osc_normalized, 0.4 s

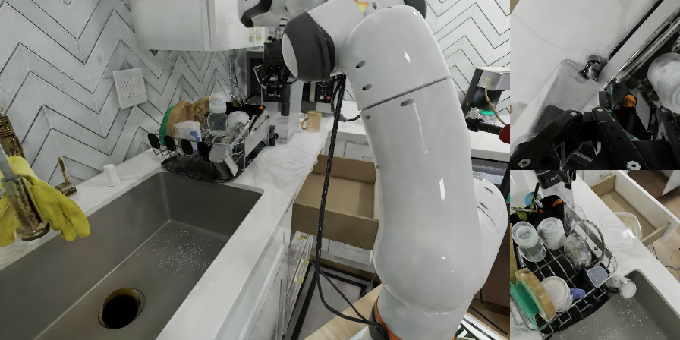R 705 -205 233, 16 -6 -99, 25 97 -1, 35. Camera -103 368 426, 75 -47 -46, -53 -85 0

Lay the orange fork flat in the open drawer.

[0.074, 0.035, -0.026, -0.004, -0.004, 0.025, 0.20]
